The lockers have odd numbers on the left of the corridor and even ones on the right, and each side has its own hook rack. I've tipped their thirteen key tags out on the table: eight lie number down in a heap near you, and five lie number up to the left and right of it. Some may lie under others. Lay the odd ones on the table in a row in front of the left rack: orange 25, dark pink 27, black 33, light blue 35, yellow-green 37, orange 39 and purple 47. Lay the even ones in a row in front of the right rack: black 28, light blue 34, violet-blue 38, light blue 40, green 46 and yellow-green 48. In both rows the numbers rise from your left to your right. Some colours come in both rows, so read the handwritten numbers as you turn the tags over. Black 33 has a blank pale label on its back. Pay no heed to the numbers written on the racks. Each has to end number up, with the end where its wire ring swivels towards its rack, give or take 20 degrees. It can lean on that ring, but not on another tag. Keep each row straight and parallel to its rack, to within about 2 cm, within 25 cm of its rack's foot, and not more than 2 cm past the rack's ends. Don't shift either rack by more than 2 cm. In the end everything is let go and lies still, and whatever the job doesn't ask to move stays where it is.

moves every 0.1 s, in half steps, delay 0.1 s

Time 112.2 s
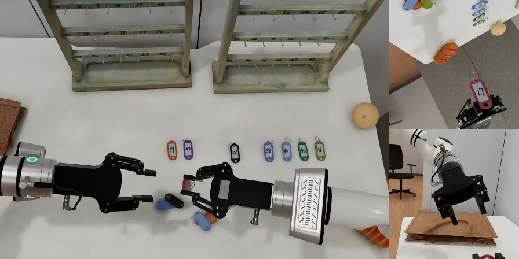C569 R497653280404522519517489598020e598626217 L485644277598522497512457590036e388604233

R498480496511498513500 L508492499486498495500
R500484498509498511500 L508494499490498495500
R498488498507500509500 L506496499492498495500
R498486498511500513500 L506496501486498495500
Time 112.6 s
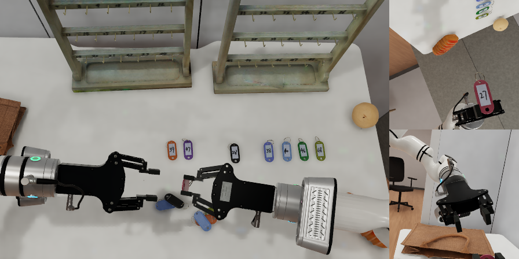C569 R496649279403513519516483597020e595630214 L487642277598517497509464593036e389605234

R498484498516500518500 L506496501483498494500
R498484500516500518500 L506494499483498492500
R498490500509500511500 L504496498490500495500
R500496502
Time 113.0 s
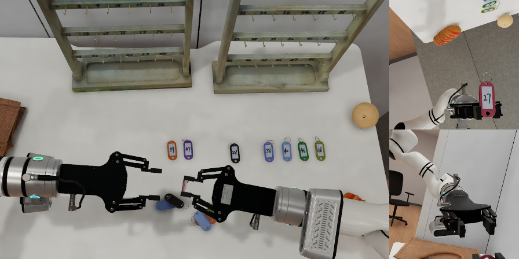C569 R496647278402502519518474595020e590633213 L488641277599512497506474596036e390606234

hold
hold
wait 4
L511526509504506500500
L518548516506512501500
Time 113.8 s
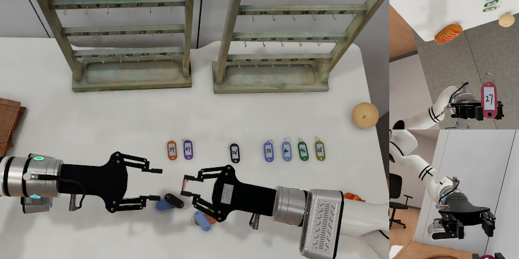C569 R496646279402500519518474595020e590633213 L488642278599512496507474596036e392607235

L517540512504510502500
L517528508506508501500
L519526506508508501500
L521526506506508501500
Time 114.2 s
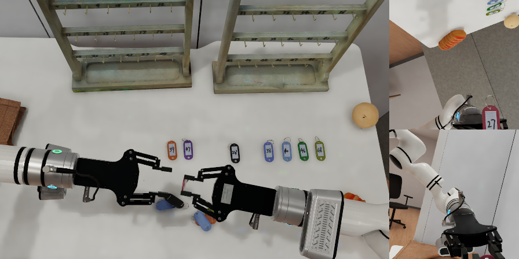C569 R496646279402500519518474595020e590633213 L492649280599513490514470594036e400611243

L515522506504508500500
L510516503502506500500
L512508499
L514504497
